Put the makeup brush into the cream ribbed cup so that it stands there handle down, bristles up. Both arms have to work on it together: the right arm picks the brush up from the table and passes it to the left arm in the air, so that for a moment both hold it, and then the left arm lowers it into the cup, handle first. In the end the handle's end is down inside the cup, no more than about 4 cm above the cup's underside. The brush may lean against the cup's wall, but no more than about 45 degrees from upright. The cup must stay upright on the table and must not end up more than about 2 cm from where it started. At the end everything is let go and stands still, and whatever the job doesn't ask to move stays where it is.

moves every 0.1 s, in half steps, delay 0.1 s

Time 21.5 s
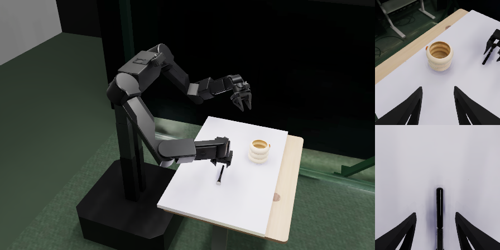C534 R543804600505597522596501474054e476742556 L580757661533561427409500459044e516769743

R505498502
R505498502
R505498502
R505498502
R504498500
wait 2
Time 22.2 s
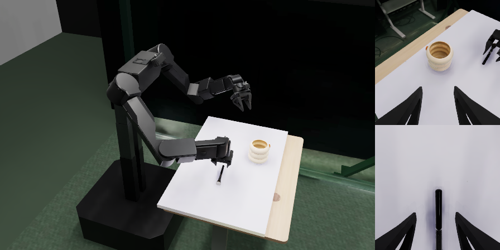C534 R543804601505597522597501474054e477742556 L580757661533561427409500459044e516769743

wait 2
R500504500
R500510500
R498514501
R494518502
R494516502
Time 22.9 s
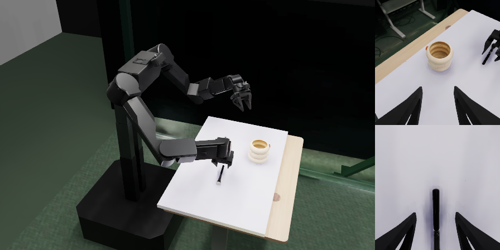C534 R544805600506598521597499474054e477742557 L580757661533561427409500459044e516769743

R491520504
R491524505
R489526506
R491522505
R491522505
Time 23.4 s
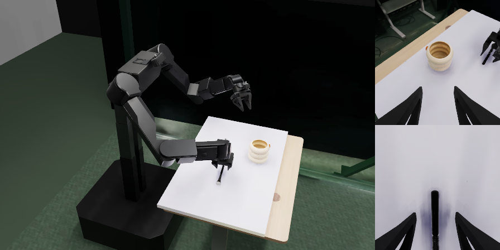C534 R544808600507598520597499474054e477743558 L580757661533561427409500459044e516769743

R491522504
R491524505
R491524505
R491524505
R491526505
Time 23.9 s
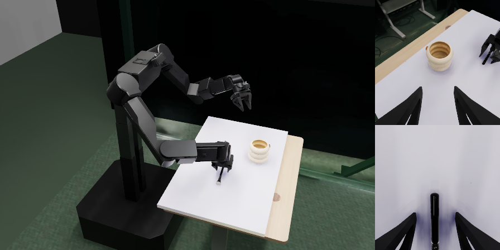C534 R544811600507598520597499475055e477744558 L580757661533561427409500459044e516769743

R500500500500500500500
R500500500
hold
R498504501
R497504499502500499460
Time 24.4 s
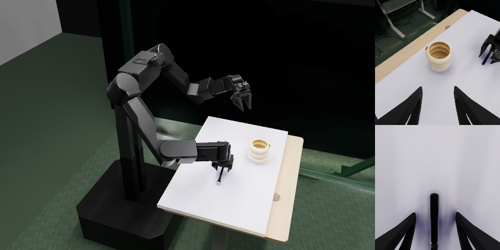C534 R545811600507598520597498476056e477744559 L580757661533561427409500459044e516769743

R498504501503500501460
R497504499501502502460
R497502499503502501479
R496502501503500501490
R497500499500502500490
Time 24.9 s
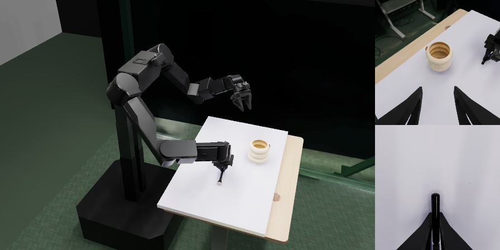C534 R545811600507598520597498476010e477744559 L580757661533561427409500459044e516769743

R497502499500502500490
R496502501
R494502502
R496502501
R496502501
R496502501
R496502501
R496502501
R496502501
R496476500501506504490 L488500492497502493494
R497450497504510505490 L475500484495506487494
R507430491504520505490 L459506477495508482500
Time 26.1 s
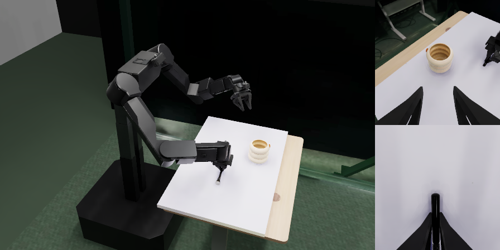C534 R543810600504598522596502472010e477744558 L579757660534559426408502460040e515769743

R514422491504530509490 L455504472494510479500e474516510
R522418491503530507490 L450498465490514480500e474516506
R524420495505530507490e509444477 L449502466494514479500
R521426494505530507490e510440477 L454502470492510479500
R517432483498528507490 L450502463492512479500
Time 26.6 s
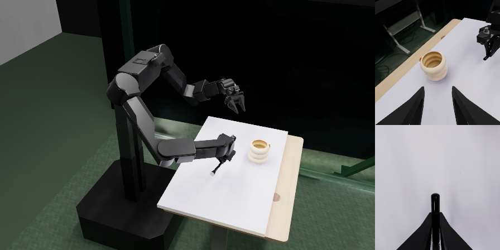C534 R544796600498596528582518446009e476740554 L571758655538548421407518466038e510773745

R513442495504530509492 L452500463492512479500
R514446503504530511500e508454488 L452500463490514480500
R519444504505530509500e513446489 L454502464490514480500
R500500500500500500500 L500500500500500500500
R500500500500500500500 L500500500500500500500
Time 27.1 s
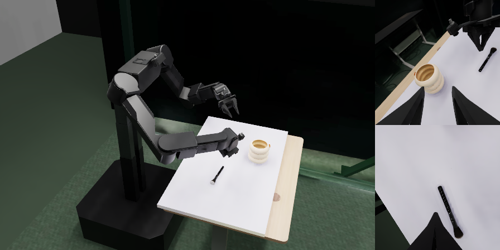C534 R546786600496594534563529428000e477731551 L562759649538537415409531473038e504777744

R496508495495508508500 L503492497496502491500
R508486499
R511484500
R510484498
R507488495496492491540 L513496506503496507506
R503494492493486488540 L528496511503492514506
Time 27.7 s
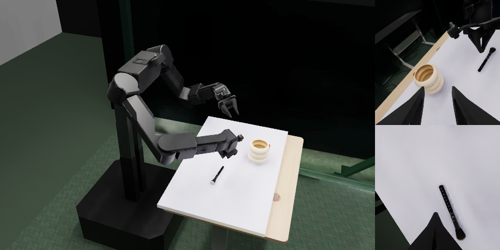C534 R544789600494594534562530427004e476731551 L562759649537537415409531474039e504777744

R496504484488480485540e502464489 L546492515505490518500
R492510486487476482526e501460487 L555492520507488523500
R493512481482474481513 L560492524509486522500
R495514491487474482505 L557496526508488521500
R497508497492484490500 L539496517505492513500
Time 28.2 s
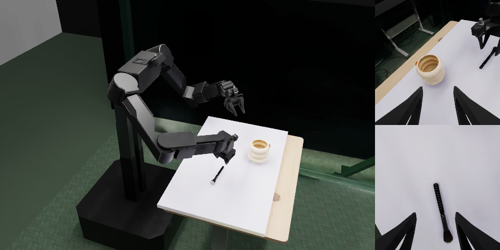C534 R543793598502597526577515438055e476728549 L571758652536549420407516468043e511774742

R497508499495486491500 L534498515504492511500
R499512498494484489500 L531498514505494513500
R495516498493486492500e502492499 L535496514505492513500
R495514498493490494500 L528494513504494509500
R497510497492490495500 L518498508503496507500
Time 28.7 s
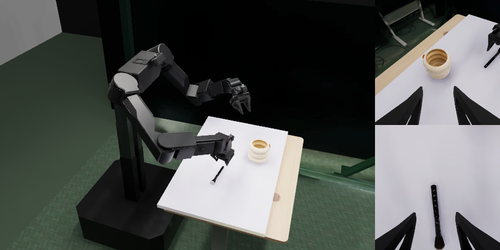C534 R543797598507597522585506447055e476728549 L579758655535556424408507463043e516770741

R504506499495492493500 L519498510503496507500
R503508501496492495500 L518496508502496506500
R501510502496492495500 L521496509502496506500e518474514
R501514502496492495500 L518498508503496507500e520472518
R499514503497494497500 L517500511506496504500
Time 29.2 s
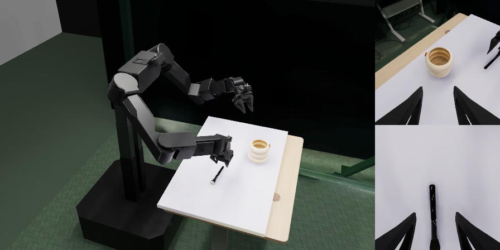C534 R543799597511597520588500452055e476728550 L582758657533559426409501460043e518768741

R499508503 L510498503
R501504502
hold
hold
hold
hold
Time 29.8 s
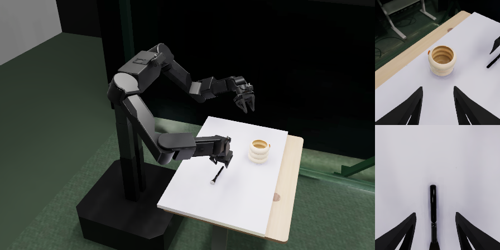C534 R543801597511598519589499454055e476729550 L584758657533560427409500458043e520765742

R501500504
R501498504
hold
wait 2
R500504500
R501510502
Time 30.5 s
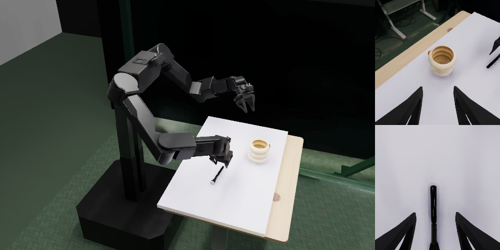C534 R543801598511598519589499454055e476729550 L584758657533560427409500458043e520765742

R499514503
R495518504
R496522500
R497518497
R499516496
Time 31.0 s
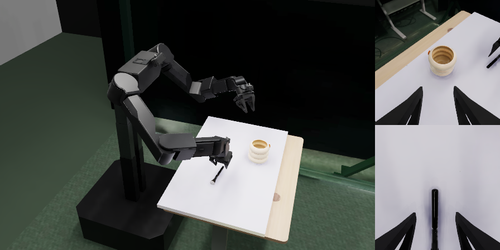C534 R543804599511598519590498456055e477730551 L584758657533560427409500458043e520765742

R499516496
R497520497
R496522500
R496522500
R497520499
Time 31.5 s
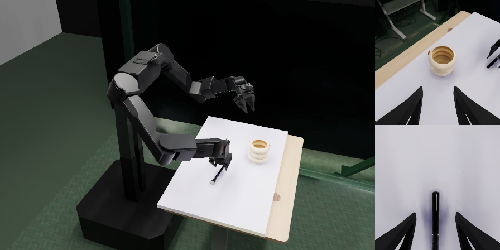C534 R543807600511598519590498456055e477731552 L584758657533560427409500458043e520765742

R497518497
R499518496
R499520496
R499522496
R497522497
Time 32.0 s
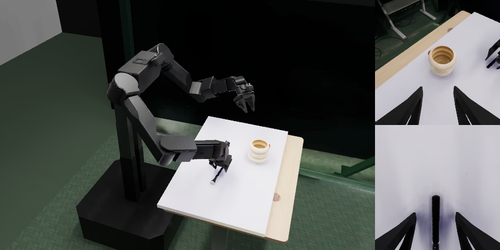C534 R543810600512597519589498455055e478733553 L584758657533560427409500458043e520765742

R499520496
R500500500500500500500
hold
hold
hold
R500500500500500500460
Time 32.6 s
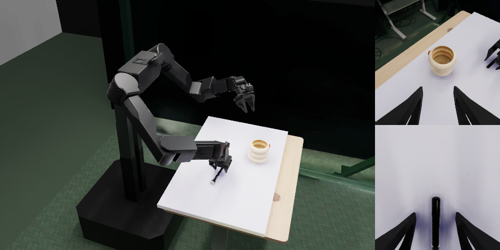C534 R543811600512597519590498456055e478733553 L584758657533560427409500458043e520765742

R500500500500500500460
R500500500500500500460
R500500500500500500479
R500500500500500500490
R500500500500500500490
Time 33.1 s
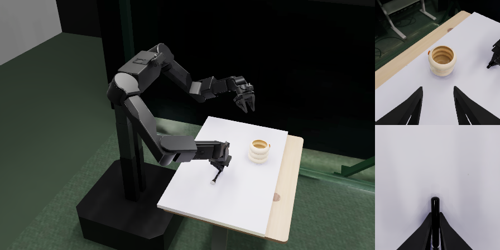C534 R543811600512597519590498456010e478733553 L584758657533560427409500458043e520765742

R500500500500500500490
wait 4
R499474498503506503490 L485500493498504494495
R499446496504512505490 L469500486495508487495
R505426496507522508490 L452502480495510481500
R514412491509530507490 L443510479494512479500
R520414490509532507490 L439506474493514477500
R513424495512530508490 L443504473493512477500
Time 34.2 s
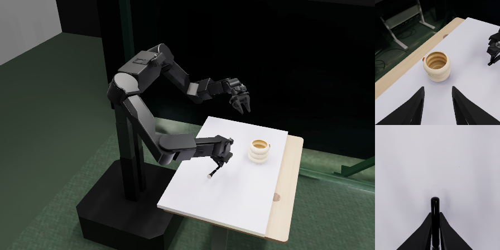C534 R542801599505598521579509440010e477731551 L577757654536552422407511464038e515769744

R513432495510530509490 L441502469491512478500
R513432495510532509490 L441504469491514478500
R516434498512532508490 L442504464490514478500
R516436498512532508490e503458490 L443504464490514478500
R518442497510532509490e508454493 L443504464490514480500
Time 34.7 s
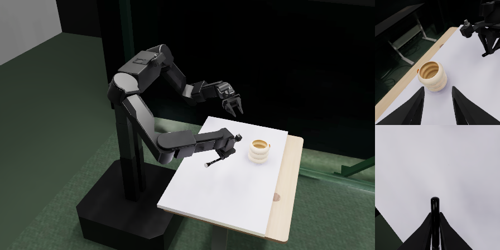C534 R544789600500596530556525421010e476727549 L567758649539538416409529471038e509773745

R515448490504528511490 L446502465492514479500
R510460498509530514490 L449502466490514478500
R512462504509532514490 L450502465490514478500
R518458508511532511490e513462501 L451506467491512482500
R522456513512530508490e517456504 L453502467490514480500
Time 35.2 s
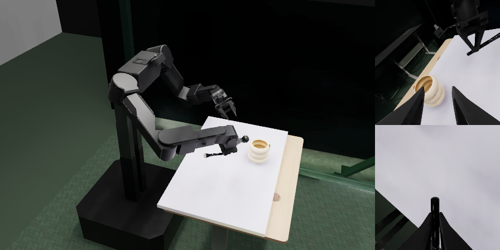C534 R546781599496593537525537410010e478722549 L558758642536525410414546478038e503777745

R522460502504528511490 L455502466490514478500
R516472509509530514490 L457504467492512479500
R518476513511530513490 L457504467491514482500
R521472511511532513490e514478508 L457500467490514480500
R523472510511534511490e514474510 L465502469490512480500
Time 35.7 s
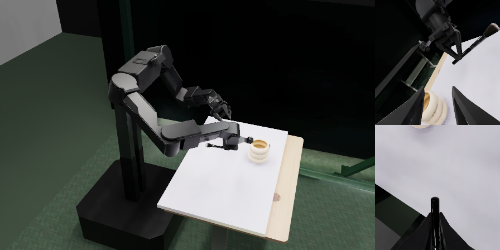C534 R550776602496589545494545411010e481718551 L550759636530512405423562484038e501779744

R524472506506532511490 L461502466490514480500
R519476510509532514490 L466506466490512480500
R520480514511532513490 L469506469491512482500
R517478511508520505490 L479510478495508493500
R512482510508516503490 L485510482497506493500
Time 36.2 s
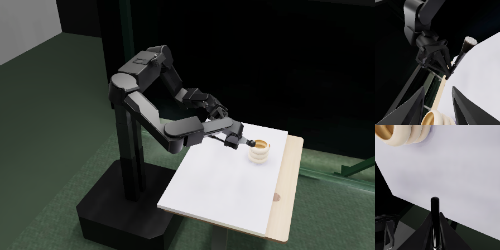C534 R553773605499586551464547419010e484716553 L544758630521500402435575486038e500780742

R511486511507520508490 L487504482494506489500
R512486515509518507490 L483506479495506491500
R509488514508512503490e503524507 L488506481497504493500
R508490510508514505490e500530506 L488504481497506493500
R508492514509518507490 L488502479496506489500
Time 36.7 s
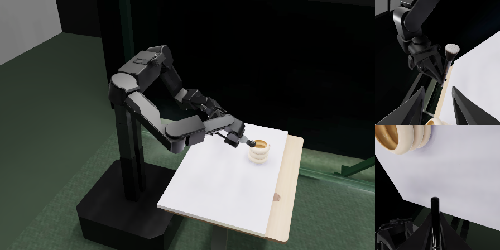C534 R555771607501584554451547427010e485718555 L542760628516495401441580487038e501780742

R509488518509518507490 L490500478494506489500
R507486512507510502490 L491498482496504495500
R503490503504504500490 L496500489
R500496500 L496496491
R502494499 L496496491
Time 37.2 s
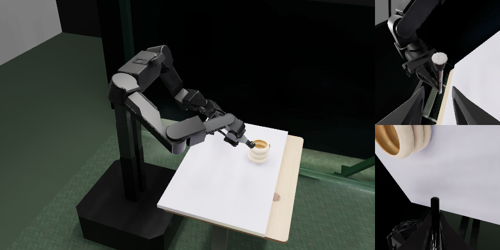C534 R556771609503583556443547433010e486721556 L541760626513492401445583487038e502780741

R500494500 L496494491
R502494499 L496496491
R502494499 L497496493
R502496499
hold
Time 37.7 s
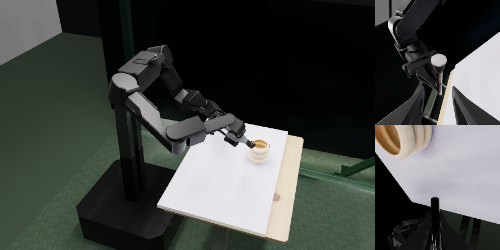C534 R556770609503582557442548434010e486721556 L540760625513492401445583486038e502780739

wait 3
L501498480
L503496463
L500494466
L501496474
L505502479
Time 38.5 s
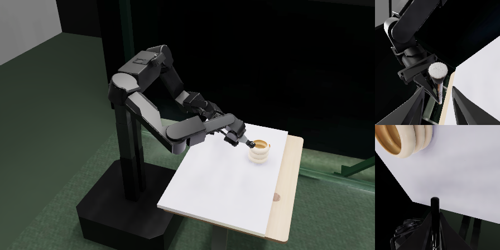C534 R556770609503582557442548434010e486721556 L540759619512491401446583486038e503781734

L505500474
L502496478
L503500486
L504500488
L503500486
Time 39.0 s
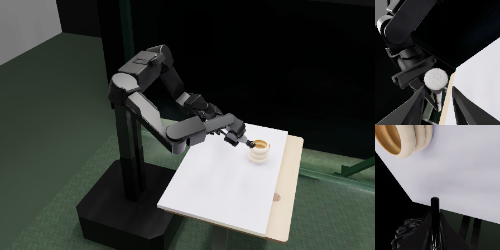C534 R556770609503582557442548434010e486721556 L541759614512492401445583486038e505781730

L503496484
L501498487
L502500493
hold
hold
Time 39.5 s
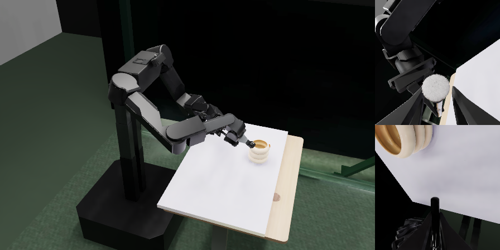C534 R556770609503582557442548434010e486721556 L541759611512492401445583486038e506781727

hold
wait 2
L501500502500502500462
L500500500500502500462
L503500501500500500477
L503498501500500500489
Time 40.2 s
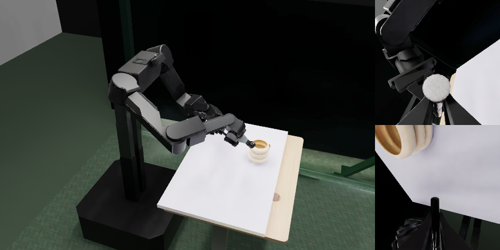C534 R556770609503582557442548434010e486721556 L541759611512491401445583486013e506781727

L501500502500500500489
L501498502500500500489
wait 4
R499500498500500500532 L498498501
R500500500500500500532 L498498501
R498482484500500500526 L507496508504498511490
R496462467500500500506 L518494513509494522490
R491450443e477474472 L533480520509488522490
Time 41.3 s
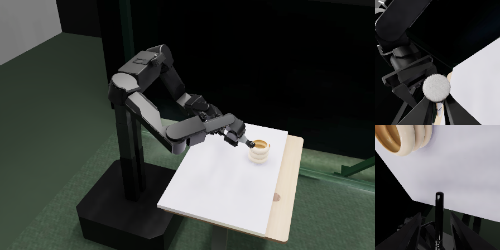C534 R556769608502581558442548434041e485720555 L542761611513497401440579489013e506781727

R489446431e468470465 L543472522509488522490
R490466450 L532474516504492516490
R484470453 L535476512505490518490
R476470449 L537484512508488527490
R478476448 L535480508505490519490
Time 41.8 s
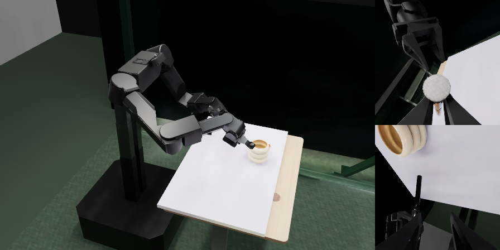C534 R553760596503581559441549436041e479715549 L549759615521511403425566491013e508779726

R477484445 L544482509506490521490
R469490447 L553492510512488532490
R477496462 L568490511513484534490
R490498478 L571486507510484533490
Re499480498 L572494505511486534490
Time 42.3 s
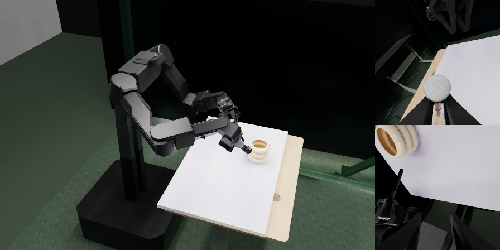C534 R548757583504581559440549437041e472712543 L561756618526527407412547489012e514776721

R500498504e502478499 L574498504513486536490
R498496501 L581498504513484536490
L581498499511486534490
L552502497506492521490
L546506497506492521490
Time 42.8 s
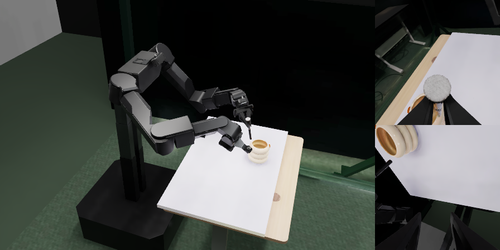C534 R548757584504582558441549435041e472710543 L578755619525546415404523484012e525767714

L544508498507492523490
L552506497507490523490
L536494495502494516490
L526500495501496513490
L521506494503496514490
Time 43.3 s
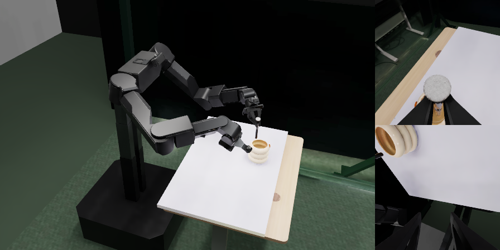C534 R548757584503582557442548435041e472710543 L588755619523555419403510480012e531760710

L522504496502496512490
L519496493499496509490
L512500493499498509490
L511504494499498509490
L513502495499498509490
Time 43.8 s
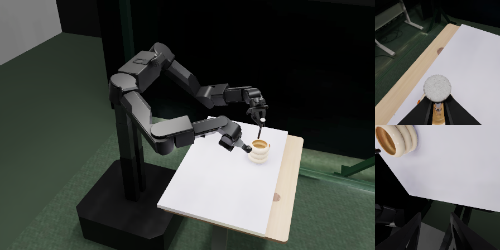C534 R547757584503582557442548435041e472710543 L593756619521559422403504477012e534756708

L512500493499498509490
L508498493498498507490
L500498494
L496500495
L496500495
